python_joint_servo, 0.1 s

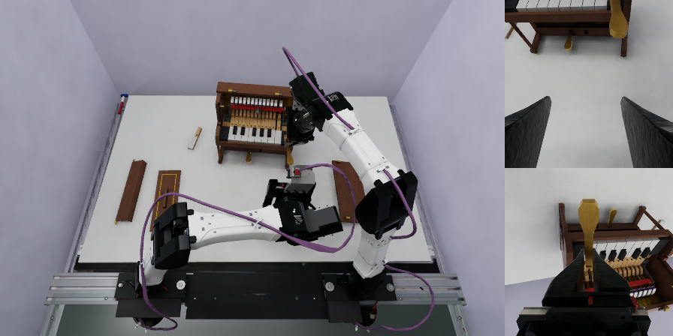R joints 26 108 110 -63 -3 25, 380 -96 224, 42 24 -88, -7 97 23, 10. L joints -80 115 102 -60 -73 -63, 230 -69 216, 96 10 -27, 6 -99 -16, 67. Camera -159 19 971, 51 -1 -86, 1 -100 1
right.servo_j([0.452, 1.879, 1.919, -1.101, -0.045, 0.442])
right.gripper.move(0.010)
left.servo_j([-1.393, 2.010, 1.778, -1.043, -1.280, -1.092])
left.gripper.move(0.067)

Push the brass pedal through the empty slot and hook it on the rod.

right.servo_j([0.504, 1.889, 1.919, -1.152, -0.010, 0.501])
right.gripper.move(0.000)
left.servo_j([-1.392, 2.007, 1.770, -1.039, -1.277, -1.088])
left.gripper.move(0.068)
